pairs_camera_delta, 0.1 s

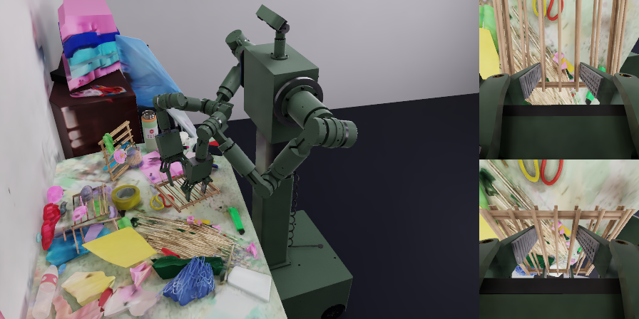R -253 90 1847, 19 93 33, 80 -34 49, 63. L -177 143 1763, -16 68 71, 79 -34 50, 62. Base. Head 0 52. Camera 1288, 0 -83 -56

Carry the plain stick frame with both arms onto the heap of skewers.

R: position x=-3 y=-2 z=-6 rotation rx=+0.2 ry=-0.1 rz=+0.2 grip=-12 | L: position x=-3 y=-1 z=-5 rotation rx=+0.0 ry=-0.2 rz=+0.3 grip=-13 | base forward=+0 left=+0 turn_left=+0.1 | head pan=+0.0 tilt=-0.1
